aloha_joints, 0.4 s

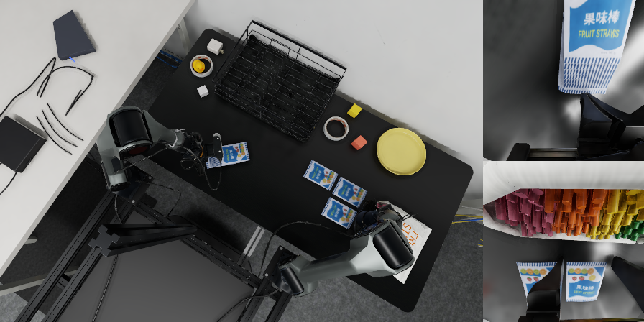R joints -30 122 -52 -2 28 63, 257 -455 15, -2 1 -100, -100 2 2, 84. L joints -39 112 -32 -1 9 11, 191 139 18, 5 -6 -100, -79 -61 0, 0. Camera 54 -104 1081, 18 11 -98, 48 -88 0
[-0.684, 1.948, -0.559, -0.018, 0.155, 0.185, 0.00, -0.517, 2.125, -0.913, -0.038, 0.481, 1.093, 0.84]

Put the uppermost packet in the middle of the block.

[-0.684, 1.960, -0.566, -0.015, 0.150, 0.183, 0.00, -0.425, 1.991, -0.871, -0.023, 0.566, 1.118, 0.84]
